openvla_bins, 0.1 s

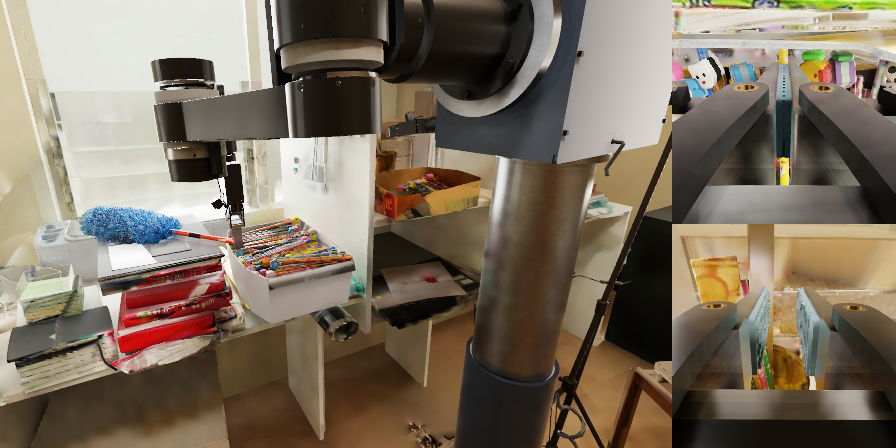R 186 -300 1264, -38 -12 92, 92 -14 36, 17. L -247 46 962, 2 94 34, -41 -30 86, 0. Camera 517, 0 -95 -33

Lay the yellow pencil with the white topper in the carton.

128 128 128 128 128 128 50 128 128 129 128 128 128 0
